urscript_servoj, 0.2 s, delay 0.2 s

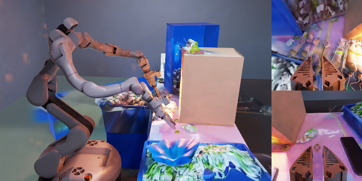R joints -19 -15 -22 -77 48 -56 -32, 735 -178 50, 66 0 -75, 0 -100 0, 46. L joints 7 59 50 -81 -112 47 50, 620 401 45, 41 11 -91, 28 -96 1, 42. Camera 637 -1707 850, -10 93 -34, 99 10 0
servoj([-0.3333, -0.2559, -0.3902, -1.3398, 0.8383, -0.9694, -0.5656]) # right
rq_move(157) # right
servoj([0.1245, 1.0212, 0.8674, -1.4171, -1.9585, 0.8145, 0.8668]) # left
rq_move(165) # left

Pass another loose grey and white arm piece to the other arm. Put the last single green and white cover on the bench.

servoj([-0.3016, -0.2459, -0.4224, -1.2497, 0.8082, -0.9093, -0.5173]) # right
servoj([0.0944, 1.0199, 0.9419, -1.3889, -1.9419, 0.7768, 0.8222]) # left
